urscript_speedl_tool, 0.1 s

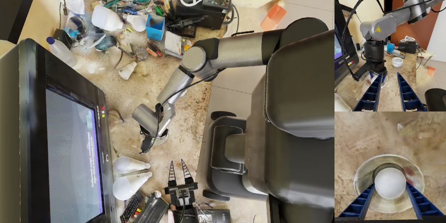R -58 1021 146, 0 100 0, -95 0 32, 69. L 39 830 -7, -16 4 99, 98 -7 17, 32. Camera 1049, 0 97 23, 100 0 0

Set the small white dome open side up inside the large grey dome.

speedl(in_tool([0.002, 0.005, -0.049, -0.01, 0.02, -0.02]), a=5) # right
rq_move(114) # right
speedl(in_tool([0.028, 0.011, 0.063, -0.27, 0.17, 0.12]), a=5) # left
rq_move(189) # left
